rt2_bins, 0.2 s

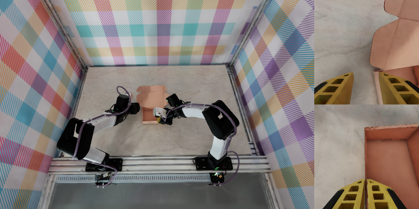R 257 -4 38, -3 69 -73, 100 3 -1, 1. L 345 151 74, 65 -30 -70, -10 -95 31, 38. Camera -162 0 963, 50 0 -86, -1 -100 -1

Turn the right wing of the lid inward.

0 128 128 128 128 128 128 255 137 135 134 108 125 107 148
